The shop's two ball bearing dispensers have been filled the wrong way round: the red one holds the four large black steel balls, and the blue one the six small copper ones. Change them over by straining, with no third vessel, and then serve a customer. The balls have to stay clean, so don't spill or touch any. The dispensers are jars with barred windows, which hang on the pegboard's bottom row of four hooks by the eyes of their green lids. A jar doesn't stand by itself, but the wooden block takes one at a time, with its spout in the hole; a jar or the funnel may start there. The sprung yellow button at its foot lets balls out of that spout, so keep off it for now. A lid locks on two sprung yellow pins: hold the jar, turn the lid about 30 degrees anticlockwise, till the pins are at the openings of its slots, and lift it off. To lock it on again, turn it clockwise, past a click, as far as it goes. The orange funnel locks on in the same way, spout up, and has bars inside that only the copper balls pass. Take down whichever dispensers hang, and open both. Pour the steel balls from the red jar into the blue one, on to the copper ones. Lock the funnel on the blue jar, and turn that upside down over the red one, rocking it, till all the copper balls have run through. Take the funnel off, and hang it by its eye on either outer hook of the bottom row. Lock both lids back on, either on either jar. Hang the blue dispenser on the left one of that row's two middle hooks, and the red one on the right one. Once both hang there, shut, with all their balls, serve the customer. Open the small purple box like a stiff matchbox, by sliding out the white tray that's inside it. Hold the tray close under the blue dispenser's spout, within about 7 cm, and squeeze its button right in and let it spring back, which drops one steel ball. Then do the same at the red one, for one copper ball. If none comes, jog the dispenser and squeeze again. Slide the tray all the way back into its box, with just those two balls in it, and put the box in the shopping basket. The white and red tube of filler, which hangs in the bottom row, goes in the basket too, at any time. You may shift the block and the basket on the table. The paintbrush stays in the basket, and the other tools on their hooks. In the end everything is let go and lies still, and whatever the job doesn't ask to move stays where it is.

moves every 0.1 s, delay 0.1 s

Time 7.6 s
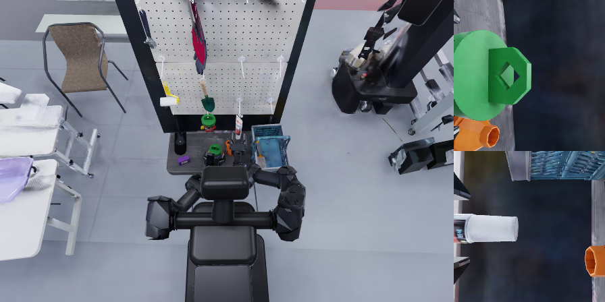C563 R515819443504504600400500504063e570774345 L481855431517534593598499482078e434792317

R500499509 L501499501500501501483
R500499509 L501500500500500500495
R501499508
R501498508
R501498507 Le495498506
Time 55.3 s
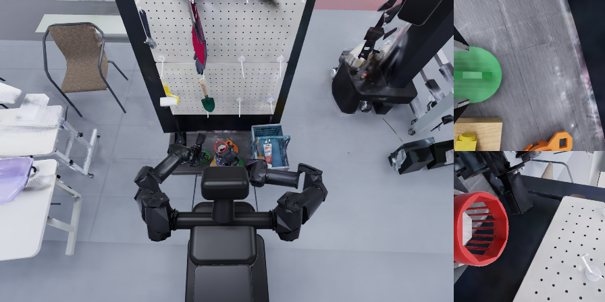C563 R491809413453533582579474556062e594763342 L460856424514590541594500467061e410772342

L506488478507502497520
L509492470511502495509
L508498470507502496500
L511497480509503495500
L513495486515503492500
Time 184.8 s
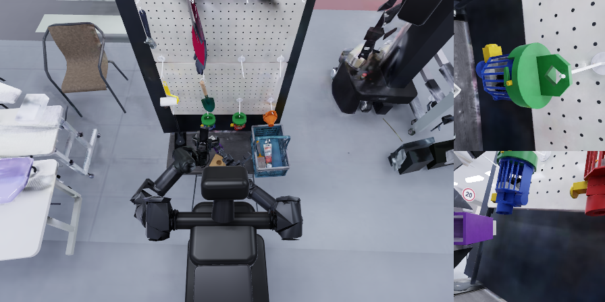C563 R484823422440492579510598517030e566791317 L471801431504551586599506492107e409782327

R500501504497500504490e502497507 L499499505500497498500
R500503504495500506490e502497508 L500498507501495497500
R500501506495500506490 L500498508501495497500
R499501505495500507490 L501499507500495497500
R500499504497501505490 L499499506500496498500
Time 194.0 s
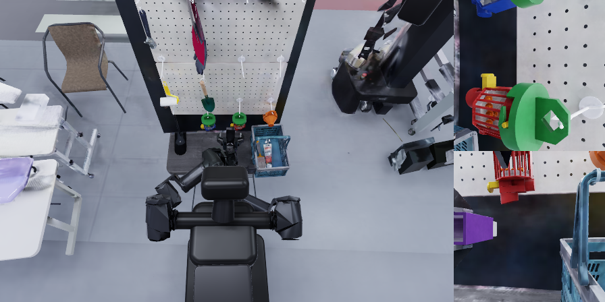C563 R506818421495512599499599488030e562792314 L505800434502541591600500497107e433783337

R506497498499505500490 L511500498e500494509
R505496498499505500490 L510500498
R504498497499504500490 L510500498
R503498498499503500490 L510500498500501500500
R504499498498503500490 L508500499
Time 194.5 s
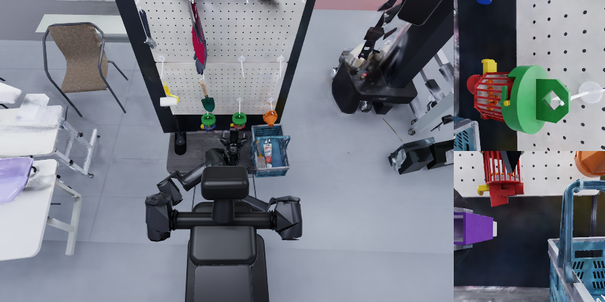C563 R509817420503514599499599486030e561792315 L509800434504541591600500496107e435781339

R504499498499503500490 L509500498e500494508
R502497499500503500490 L509499498500501500500e499493509
R501498499 L504500500
hold
hold
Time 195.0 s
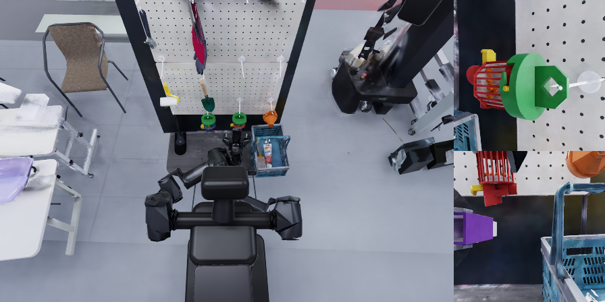C563 R510817419508515599498599485030e559792315 L512800433505541591600500495107e435780342

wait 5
R500501504502500499490 L501502508501501500500
R501502508505500499490 L503505516502501499500
R502504515508500499490 L504507525503500499491
R504506518510500499490 L506510531503500499491
R504507514508501499490 L503509526503499500494
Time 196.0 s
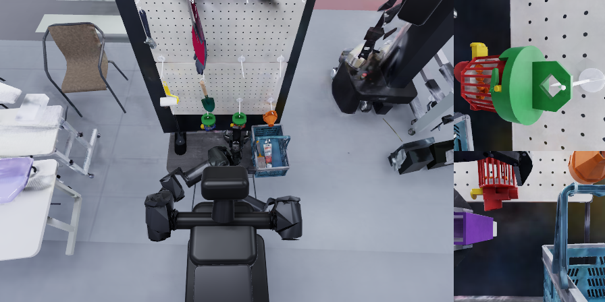C563 R510817423507505600500600495030e557792315 L514802441507537592600499493102e438778343

R505506514507501500490 L501508522e510489512
R502504515508500500490e493496512 L503508519e510488513
R504502515507500499490e495495515 L502504519
R500498510504499499490 L502504510
R500497508503500500490 L500501504
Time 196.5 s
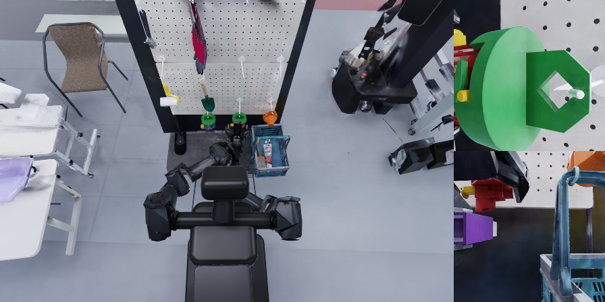C563 R512819430507491599501600509030e553791319 L515807452506536593600499494098e444774348

R501495509
R502494510502500500490 L502498500
R501495507e504496512 L502499500e497494506
R501498504e504496510 L501499500500500499488e496494506
R499496502 L498499501501500501488
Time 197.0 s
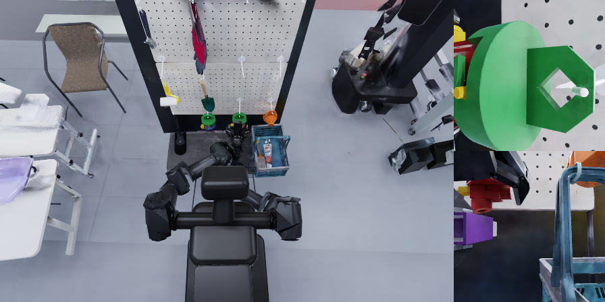C563 R512818433508489599501599511030e552790322 L515806452506536593600498494097e444773349

R499498501 L498501500500500501491
hold
hold
hold
hold
L502499498500500500488
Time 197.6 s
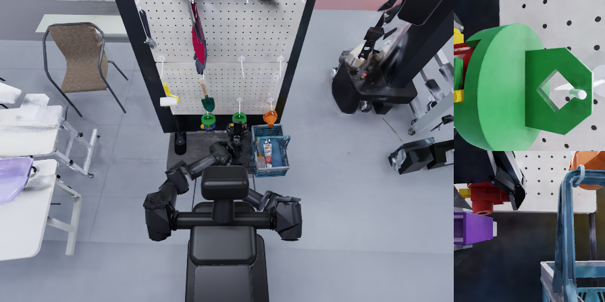C563 R512817433507488599501599511030e553790323 L515806452506535593600499494087e444772350

L504499496500500500488
L504499497500500499491
L505499497500500499460
L506499495500500500460
Re504497508 L504499497500500500460e500495505
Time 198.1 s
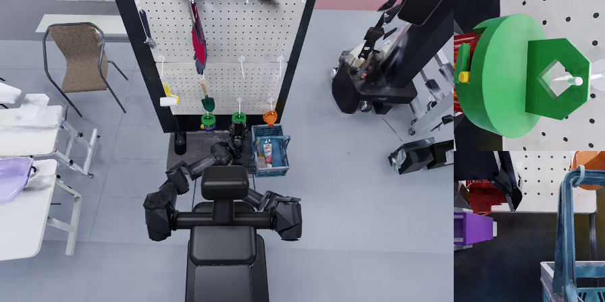C563 R512817433507488599501599512030e553790323 L516806451506535593600499494066e444772350

Re504497508 L503500498500500500460e499495505
R499496501 L501499500501500501460
L502500499500500500460
L502500499
L502500499
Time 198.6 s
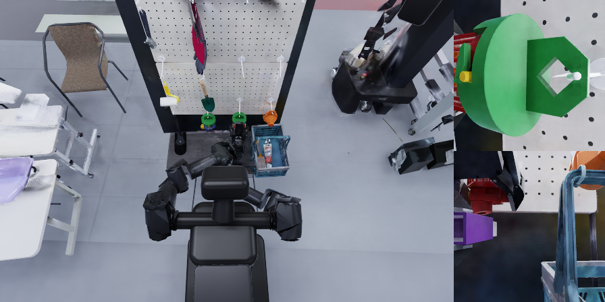C563 R512817433507488599501599511030e554789325 L517806451506535593600499494066e444771351

L502500499
L502500499
L502500499
L502500499
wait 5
L498501501500500500514
L495501503500500500509
L493502505500500500519
L490502507500500500512
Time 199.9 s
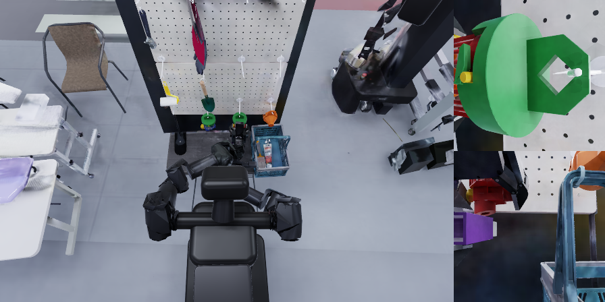C563 R512817433507488599501599512030e554789325 L517806451506536593600499494076e444771351

L492501506500499500528
Re502498504 L493499505501499500522
Re502498504 L495499503501499500515
R499497502 L496500503
R500498501 L495500502
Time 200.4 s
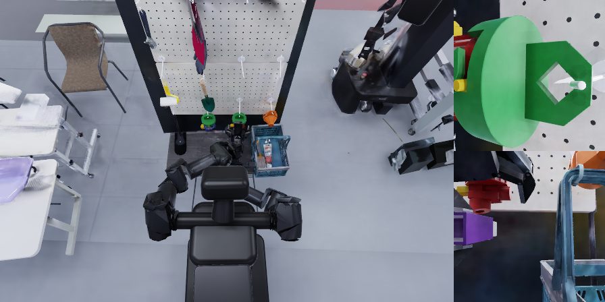C563 R512818433507489599501599511030e555789325 L516806452507535593600499493107e443771351

L496500502
L496500502
L495501502
L496501502
L495498494
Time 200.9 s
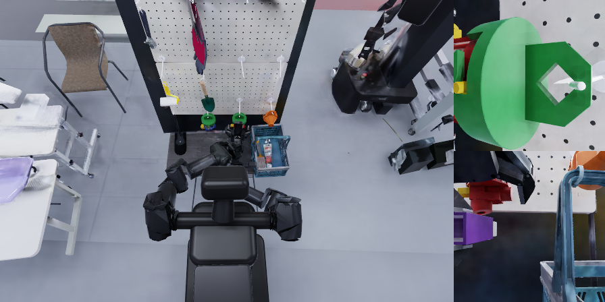C563 R512817433507489599501599511030e555789325 L516806452507535593600499493107e442771351

L494494486
R499502494 L492492476499501500460e476501499
R498505488 L491491470498502500460e470501498
R499508488 L493491478500502500460
R498508483498495499490 L488496484498505500460
